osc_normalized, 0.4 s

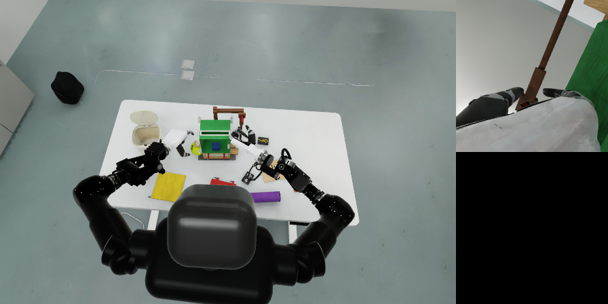R 537 -82 161, 99 1 -13, -5 93 -36, 26, tips -25 136 200, -32 178 214, -39 127 163, -60 130 156, -82 134 150. L 501 154 51, 6 -57 -82, 98 -13 16, 86, tips 26 93 187, 24 210 191, 37 127 148, 58 132 141, 79 136 135. Camera -81 -48 1099, 47 2 -88, 4 -100 -1

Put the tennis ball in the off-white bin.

[-0.013, -0.001, 0.005, 0.000, 0.000, 0.000, 0.34, 0.000, 0.000, 0.000, 0.000, 0.000, 0.000, 0.000, 0.000, 0.000, 0.000, 0.000, 0.000, 0.000, 0.000, 0.000, 0.010, -0.024, -0.029, 0.017, -0.001, 0.014, -0.84, 0.000, 0.000, 0.000, 0.000, 0.000, 0.000, 0.000, 0.000, 0.000, 0.000, 0.000, 0.000, 0.000, 0.000, 0.000]
